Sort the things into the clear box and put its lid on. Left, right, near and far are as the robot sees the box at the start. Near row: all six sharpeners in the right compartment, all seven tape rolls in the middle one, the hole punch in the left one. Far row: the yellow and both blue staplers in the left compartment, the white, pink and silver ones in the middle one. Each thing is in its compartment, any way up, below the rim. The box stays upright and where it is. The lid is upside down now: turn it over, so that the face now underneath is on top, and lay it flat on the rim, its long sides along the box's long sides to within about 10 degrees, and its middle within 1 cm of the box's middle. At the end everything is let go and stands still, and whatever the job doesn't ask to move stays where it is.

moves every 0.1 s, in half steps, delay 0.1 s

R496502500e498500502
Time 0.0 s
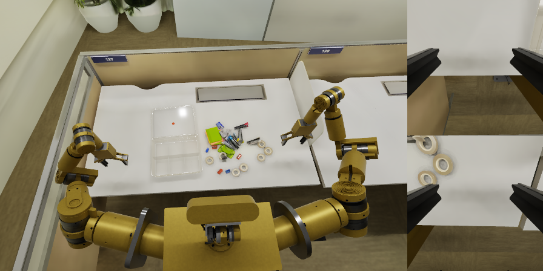C562 R623779384501600498600499508091e659727352 L388778353501600499600499506092e351730325

R490504499498492502500e494500504 L496500500
R478508503496484504500e484502507 L496502500
R464512504494478504500e475502511
R452516505494472504500e465500514
R442518507494466506500e459500516
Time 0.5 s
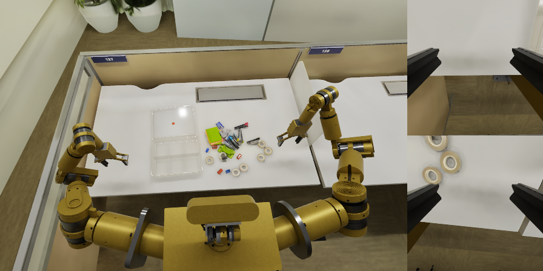C562 R616782385499600495597502524091e654727353 L388778353501600499600499506092e351730325

R434522506492460506500e453500517
R432522506492456504500e445498519
R428522506494452502500e441496519
R428524504496448502500e439492519
R430524504496446500500e435488516
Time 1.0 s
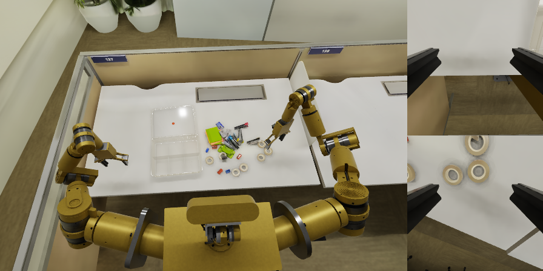C562 R598789388501599489578506563091e639726358 L388778353501600499600499506092e351730325

R434522506496444496500e431482518
R437520508496444494500e429478516
R443516511498444492500e429476514
R451512513499444490500e433474510
R459510518499444488500e435472508
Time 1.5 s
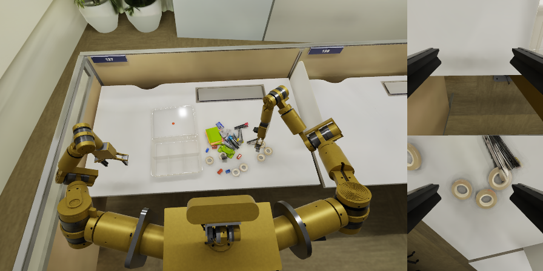C562 R583795391513599491534503594091e622722361 L388778353501600499600499506092e351730325

R465506520501448488500e440472505
R473500522503452486500e448472503
R481496523503456486500e452472501
R485494523501462486500e456474500
R491494524501468486500e460476498
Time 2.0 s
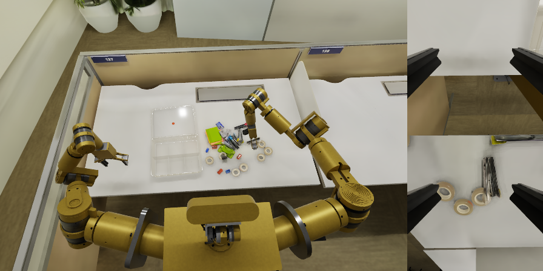C562 R576796398528596503491500600091e608715362 L388778353501600499600499506092e351730325

R493490520501474488500e470480498
R497492514500482492500e482486499
R498496506500490496500e492492500
Re500498500
R504500498
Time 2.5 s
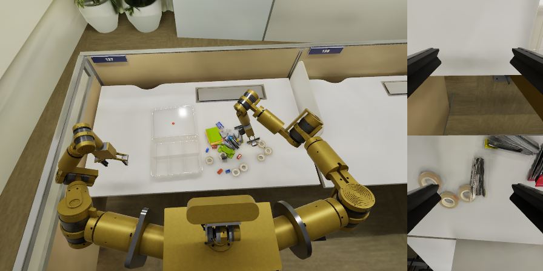C562 R575795402533594509476499597091e602712361 L388778353501600499600499506092e351730325

R504500498
R504500498
R504500498
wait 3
R500512502500500500460
R498524504500502500460
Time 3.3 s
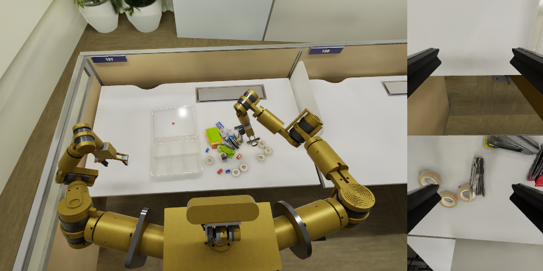C562 R575795403533594509476499597082e601712361 L388778353501600499600499506092e351730325

R498526502498502500463
R498526500498502500482
R498528500
R498526500
R500526500
